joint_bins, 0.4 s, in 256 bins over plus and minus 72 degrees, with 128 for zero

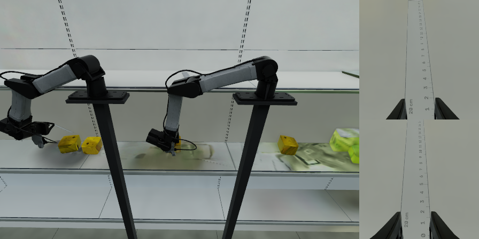R joints 79 200 118 12 77 -116, 235 51 -316, 97 -11 -22, 9 99 -9, 27. L joints 80 202 143 -13 71 -110, 243 760 -281, 95 -7 -31, 7 100 0, 27. Camera -614 -1 255, 87 1 -50, 1 -100 0

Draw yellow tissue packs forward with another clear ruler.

135 120 119 105 123 154 42 128 130 118 148 130 128 40
